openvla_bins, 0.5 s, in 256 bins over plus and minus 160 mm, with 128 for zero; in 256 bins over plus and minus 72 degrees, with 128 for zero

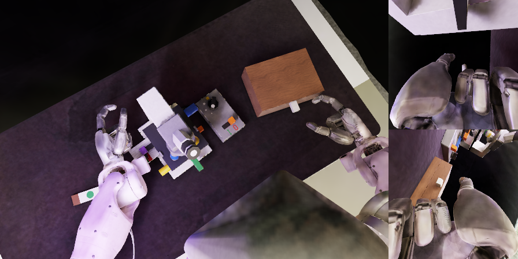R 342 -39 885, -90 -16 40, -38 73 -57, 78, tips -66 -49 200, -64 -138 200, -28 -76 100, -9 -79 93, 9 -87 83. L -206 -53 846, 39 -91 13, -71 -21 67, 35, tips -51 75 197, -50 119 198, -23 75 103, -3 77 97, 16 85 87. Camera 952, 0 -20 -98

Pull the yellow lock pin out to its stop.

105 145 145 119 118 131 217 128 128 128 128 128 128 128 128 128 128 128 128 128 128 128 128 128 128 128 128 128 94 128 128 128 128 128 128 128 128 128 128 128 128 128 128 128
